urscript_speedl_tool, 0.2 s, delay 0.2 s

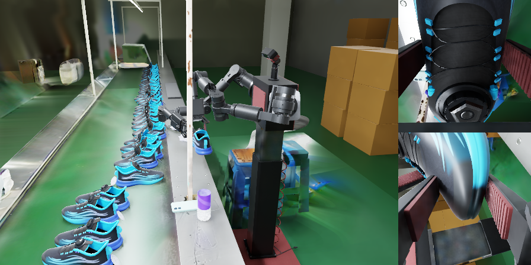R -32 653 1733, 62 27 -73, -17 96 22, 48. L 0 622 1641, 13 90 -42, 96 -1 27, 75. Camera 847, 0 34 94, 100 0 0

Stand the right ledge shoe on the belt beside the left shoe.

speedl(in_tool([0.011, -0.053, -0.013, 0.01, 0.65, 0.14]), a=5) # right
rq_move(239) # right
speedl(in_tool([-0.031, -0.082, -0.049, 0.28, 0.00, 0.56]), a=5) # left
rq_move(152) # left
